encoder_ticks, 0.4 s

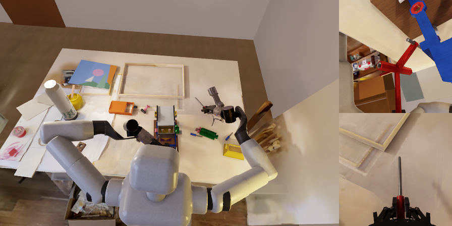R joints 64 57 -62 -87 73 47 5, 603 -247 87, 65 36 -67, 48 -88 0, 14. L joints -123 47 123 -124 106 1 42, 212 -43 179, -32 -77 -55, 86 -48 18, 11. Camera -195 -36 1152, 57 1 -82, 6 -100 3
2779,2692,1345,1060,2874,2583,2100,14,643,2586,3447,634,3258,2054,2529,11

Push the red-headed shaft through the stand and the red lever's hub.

2779,2692,1345,1060,2874,2583,2100,2,626,2564,3461,608,3393,2065,2532,0
